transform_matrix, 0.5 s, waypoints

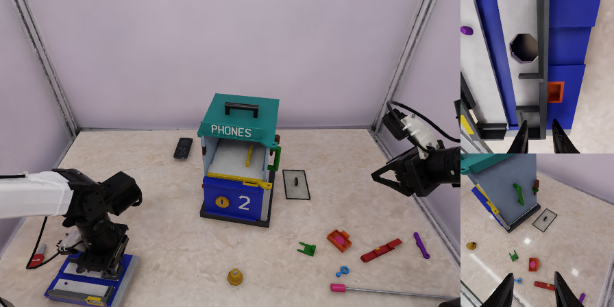R 236 -295 266, 61 42 -67, 57 -82 0, 45. L 176 271 43, -1 0 -100, 99 -17 -1, 27. Camera -174 19 664, 76 -2 -65, -2 -100 0
right matrix: 0.550 0.571 0.609 0.236 0.384 -0.821 0.423 -0.295 0.742 0.001 -0.671 0.266; gripper: 0.045
left matrix: 0.172 0.985 -0.007 0.176 0.985 -0.171 0.004 0.271 0.003 -0.008 -1.000 0.043; gripper: 0.027

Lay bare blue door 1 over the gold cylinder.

right matrix: 0.553 0.569 0.609 0.236 0.385 -0.823 0.418 -0.295 0.739 0.004 -0.674 0.267; gripper: 0.046
left matrix: 0.170 0.985 -0.008 0.176 0.985 -0.170 0.003 0.270 0.001 -0.008 -1.000 0.044; gripper: 0.000
